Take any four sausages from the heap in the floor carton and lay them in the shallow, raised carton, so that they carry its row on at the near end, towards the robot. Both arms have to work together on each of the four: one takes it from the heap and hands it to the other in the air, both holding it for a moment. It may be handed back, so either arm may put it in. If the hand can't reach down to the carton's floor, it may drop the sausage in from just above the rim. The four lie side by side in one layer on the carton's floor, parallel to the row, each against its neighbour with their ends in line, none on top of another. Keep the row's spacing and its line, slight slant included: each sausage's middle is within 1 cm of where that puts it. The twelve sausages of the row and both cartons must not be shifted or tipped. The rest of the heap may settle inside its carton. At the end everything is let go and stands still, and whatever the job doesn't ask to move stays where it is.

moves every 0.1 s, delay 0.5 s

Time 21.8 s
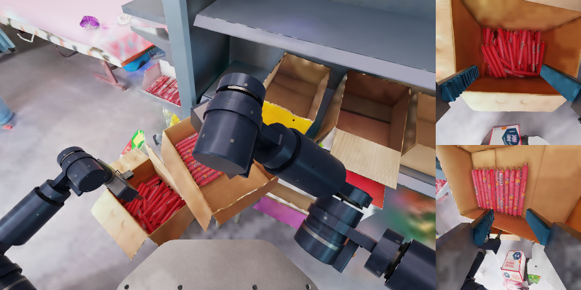C553 R495620328485594532557534425047e556592285 L418689333513598517578501437092e376630262 E500552

hold
hold
hold
hold
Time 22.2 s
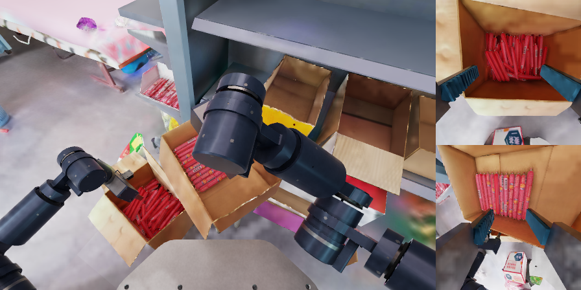C554 R495622327486594532557534425047e555594284 L418691333513598517578501437092e375632261 E500552

L507510498501499498460
L515519495503498497460
L523529491505497497462
L528536489505496496480
L529540489505496495492
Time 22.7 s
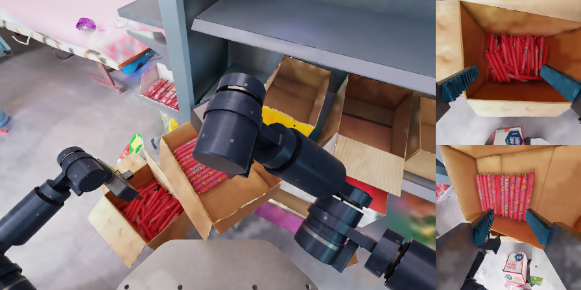C553 R496619329486594532556534425047e556591286 L419688335513598517578501437092e377629262 E500552

L530541490506496495500
L525539495504497497500
L519537499502498498500
L514531504
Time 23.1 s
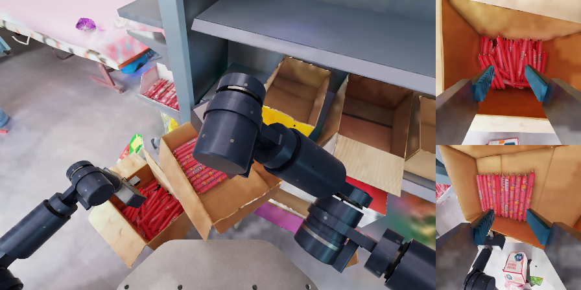C553 R496619329486594532556534425047e556591286 L427699332517596523580500441040e380633255 E500552

L510527506501500499500
L507522507
L505518506
L503509504
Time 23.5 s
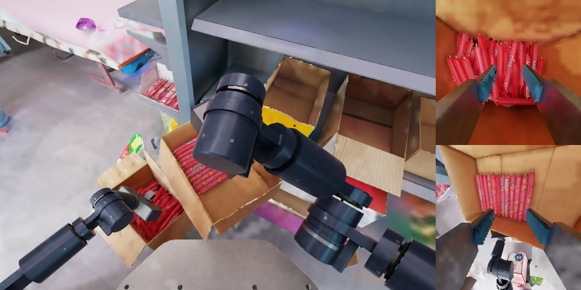C553 R496619329486594532556534425047e556591286 L438716330520593530583500444038e387636247 E500552

L501502502
hold
hold
hold
